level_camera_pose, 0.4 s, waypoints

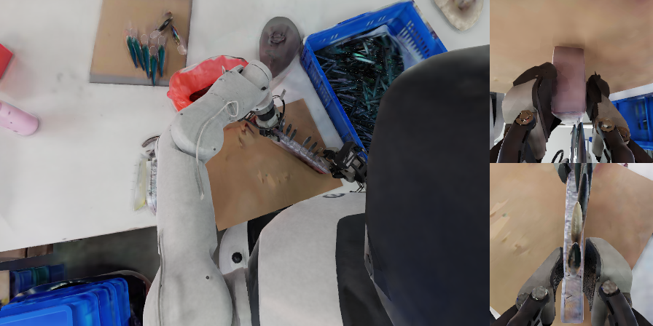R 241 822 209, -73 46 51, 57 0 82, 16. L 108 905 306, 37 88 -30, 60 3 80, 22. Camera 950, 0 98 22, 100 0 0
R560705302427546551557500582016 L527726327537588470560503580022

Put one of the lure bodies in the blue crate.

R560702302427546551557500582000 L527726326537588470560503580011
